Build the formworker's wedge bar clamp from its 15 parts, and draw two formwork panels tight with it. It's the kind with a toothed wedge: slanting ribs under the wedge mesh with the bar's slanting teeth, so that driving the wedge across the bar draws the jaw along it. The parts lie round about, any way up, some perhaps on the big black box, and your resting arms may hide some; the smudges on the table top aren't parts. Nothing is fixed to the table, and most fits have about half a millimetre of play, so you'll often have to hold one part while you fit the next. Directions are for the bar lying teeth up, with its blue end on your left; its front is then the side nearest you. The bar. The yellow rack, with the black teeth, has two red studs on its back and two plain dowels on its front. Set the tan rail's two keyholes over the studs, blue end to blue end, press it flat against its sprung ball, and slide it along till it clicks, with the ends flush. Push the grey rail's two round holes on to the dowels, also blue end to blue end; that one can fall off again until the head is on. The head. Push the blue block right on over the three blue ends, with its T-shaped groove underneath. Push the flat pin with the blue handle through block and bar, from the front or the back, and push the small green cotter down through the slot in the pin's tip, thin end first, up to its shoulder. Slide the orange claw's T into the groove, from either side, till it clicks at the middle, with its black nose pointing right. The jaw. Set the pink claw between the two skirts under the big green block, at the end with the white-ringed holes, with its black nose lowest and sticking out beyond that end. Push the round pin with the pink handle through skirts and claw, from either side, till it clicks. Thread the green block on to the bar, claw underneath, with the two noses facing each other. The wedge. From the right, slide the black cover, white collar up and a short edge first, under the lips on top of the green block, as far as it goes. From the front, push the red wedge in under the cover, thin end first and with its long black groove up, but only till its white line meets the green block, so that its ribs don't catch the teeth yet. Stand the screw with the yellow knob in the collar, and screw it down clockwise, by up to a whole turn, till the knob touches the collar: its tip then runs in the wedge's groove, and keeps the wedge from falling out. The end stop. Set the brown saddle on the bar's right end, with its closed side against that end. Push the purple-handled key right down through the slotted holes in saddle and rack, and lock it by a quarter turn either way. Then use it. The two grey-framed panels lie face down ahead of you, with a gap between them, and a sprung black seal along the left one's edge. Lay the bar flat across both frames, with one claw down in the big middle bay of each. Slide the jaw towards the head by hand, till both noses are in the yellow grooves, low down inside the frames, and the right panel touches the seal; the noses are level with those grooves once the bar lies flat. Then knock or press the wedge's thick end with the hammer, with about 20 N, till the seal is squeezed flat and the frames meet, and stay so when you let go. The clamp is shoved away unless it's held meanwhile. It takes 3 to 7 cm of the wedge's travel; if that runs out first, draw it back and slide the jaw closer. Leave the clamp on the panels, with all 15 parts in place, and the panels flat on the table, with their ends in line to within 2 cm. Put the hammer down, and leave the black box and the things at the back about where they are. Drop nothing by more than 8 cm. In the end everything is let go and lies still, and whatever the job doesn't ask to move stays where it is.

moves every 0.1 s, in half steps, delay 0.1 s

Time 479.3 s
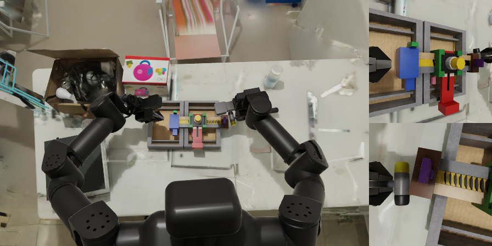C571 R557814365498600499481501598011e592736289 L471800359558582498498499400000e406725285

hold
R529492502 L506496501504488505540
R557484504 L511490501508476507540
R562482507 L516486495507480504540
R559484505 L515488497506480506540
R562482504 L515486497507476508540
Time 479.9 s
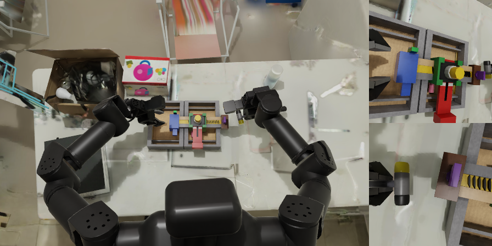C571 R567812365498600499480501598011e597734288 L472799359553584511513505401047e403725283

R561482506 L516486495506480506535
R560482507 L515488497507480504520
R563480509 L514488499508474507508
R563480509 L518488496506480506500
R531488506 L528486495505478503500
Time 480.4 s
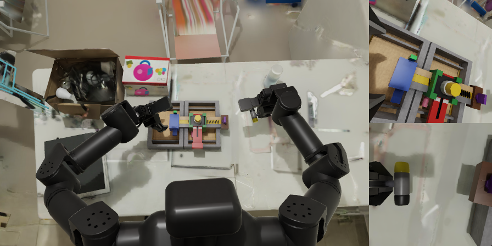C571 R582807366499600498480501598011e603730286 L474797359542587527534513407088e403728281

R507496504 L529488497507468504500
R498498504 L544488494505466498500
R498498504 L547492494505464496500
R496498503 L551496494502464492500e579574477
R496498503 L558498490501464489500
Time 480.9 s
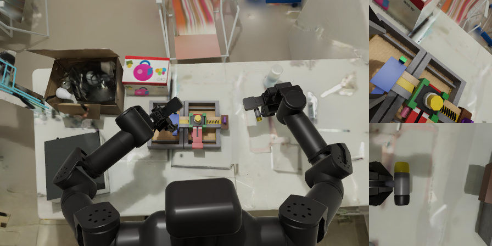C571 R585807366499600499481501598011e605729286 L482795359529585544560520422088e415739279

L558500490498464487500
L558500490493464487500
L556500494489464487500
L558502490484466487500e594516499
L552502492482466488500e570500513
